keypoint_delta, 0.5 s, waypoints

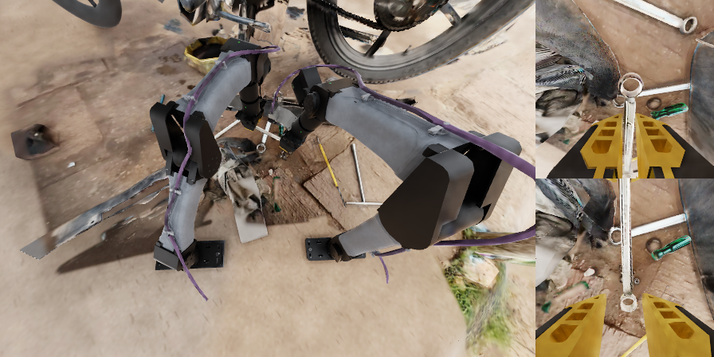R 82 461 308, -27 95 18, 50 -2 87, 40. L -43 473 379, 2 100 2, 46 -3 89, 11. Camera 589, 2 94 33, 100 -2 0

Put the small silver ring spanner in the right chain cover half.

R487530509487494511493491518 L500500500495500490505499510
